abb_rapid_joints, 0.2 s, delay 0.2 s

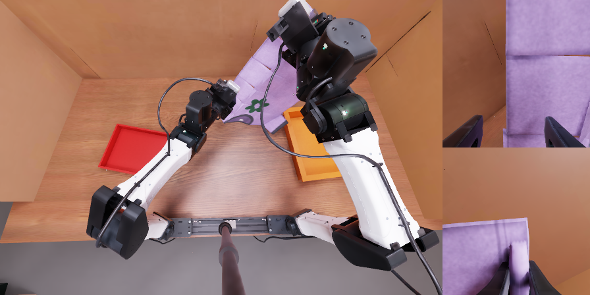R joints 22 86 101 -15 31 -57, 444 -171 532, 99 -17 1, -10 -54 84, 11. L joints -28 93 64 16 4 21, 445 -2 297, 83 -52 -21, -56 -76 -33, 45. Camera 63 32 796, 33 -1 -94, -2 -100 0
T_ROB_R: MoveAbsJ [21.8,86.4,101.3,-14.5,30.9,-56.8], vmax, fine, tool0;
T_ROB_R: g_MoveTo 11.4;
T_ROB_L: MoveAbsJ [-28.1,92.7,64.3,16.1,4.0,20.5], vmax, fine, tool0;
T_ROB_L: g_MoveTo 44.6;

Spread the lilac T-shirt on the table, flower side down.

T_ROB_R: g_MoveTo 0.0;
T_ROB_L: MoveAbsJ [-27.8,96.2,67.3,16.2,5.0,20.7], vmax, fine, tool0;
